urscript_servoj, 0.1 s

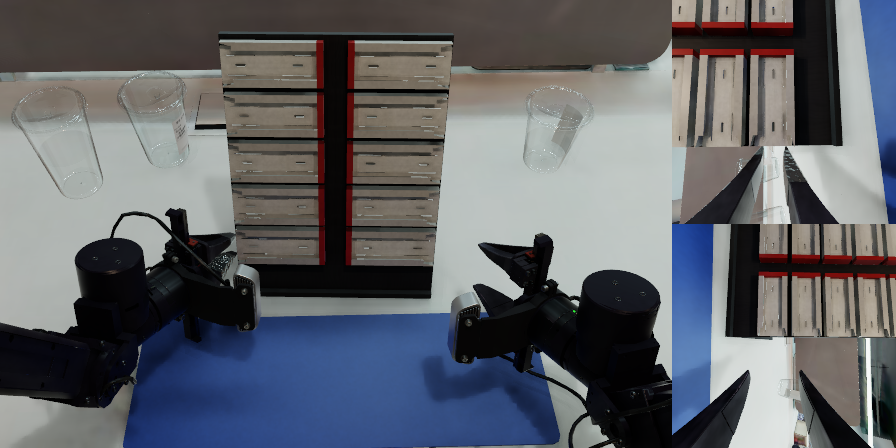R joints 12 103 39 48 -16 -87, 446 -160 104, 83 47 -29, 33 0 94, 51. L joints -12 119 54 47 20 88, 505 142 76, 80 -51 -30, -34 2 -94, 24. Camera 8 10 708, 64 0 -77, -1 -100 -1
servoj([0.2026, 1.7991, 0.6785, 0.8328, -0.2832, -1.5160]) # right
rq_move(107) # right
servoj([-0.2148, 2.0724, 0.9412, 0.8197, 0.3476, 1.5306]) # left
rq_move(185) # left

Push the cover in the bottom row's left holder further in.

rq_move(104) # right
servoj([-0.2093, 2.0596, 0.9251, 0.8260, 0.3547, 1.5319]) # left
rq_move(188) # left
